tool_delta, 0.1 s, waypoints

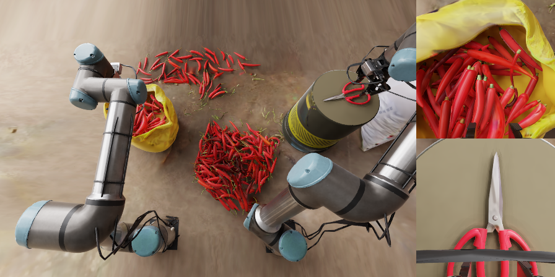R 566 718 447, 0 100 0, -25 0 97, 49. L -396 781 443, 0 100 0, 100 0 -1, 35. Camera 1131, -5 94 32, 100 6 0

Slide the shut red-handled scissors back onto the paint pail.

R500500467500500500499 L498500468500500500501
